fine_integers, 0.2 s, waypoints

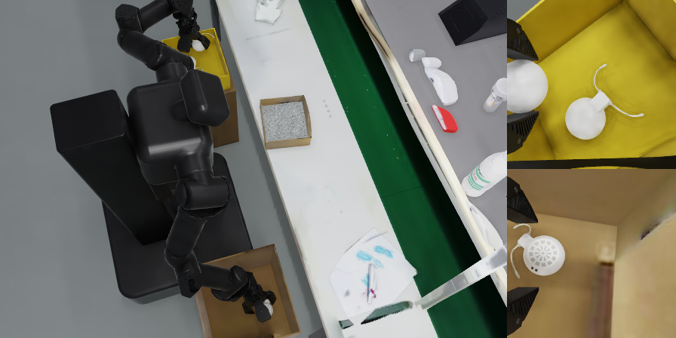R 113 -490 -315, 18 -22 -96, -98 -14 -15, 80. L 153 673 -92, 24 13 -96, -84 52 -14, 65. Camera 14 -705 1721, 11 37 -92, 96 -28 0
11267,-49024,-31479,22922,-20336,4419,7982,15293,67264,-9162,-14142,24896,-17,6514

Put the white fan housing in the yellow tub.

11407,-49169,-31543,22940,-20293,4455,7962,15322,67358,-9251,-14138,24883,-6,3958
